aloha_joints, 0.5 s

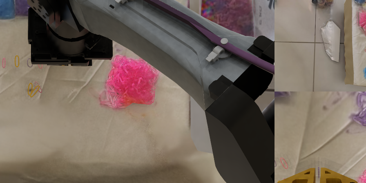R joints 44 128 102 -64 0 44, 302 -10 29, -1 0 -100, 1 -100 0, 1. L joints 12 76 98 -84 5 12, 270 352 306, 48 1 -88, -1 -100 -2, 93. Camera 54 2 790, 25 -13 -96, -1 -99 13
[0.211, 1.325, 1.712, -1.466, 0.093, 0.203, 1.00, 0.775, 2.232, 1.775, -1.120, -0.008, 0.764, 0.01]

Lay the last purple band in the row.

[0.211, 1.325, 1.712, -1.466, 0.093, 0.203, 1.00, 0.776, 2.291, 1.766, -1.099, -0.008, 0.737, 0.00]
